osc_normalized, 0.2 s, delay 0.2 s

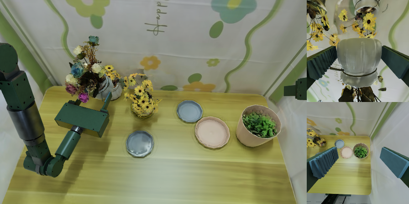R 386 -363 403, 56 2 -83, 4 -100 0, 86. L 504 209 179, 97 -23 -5, 23 97 1, 85. Camera 64 -17 818, 55 3 -84, 6 -100 0

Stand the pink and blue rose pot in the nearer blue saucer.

[0.000, 0.000, 0.000, 0.000, 0.000, 0.000, -1.00, -0.115, -0.069, -0.074, 0.013, 0.033, -0.185, -0.59]
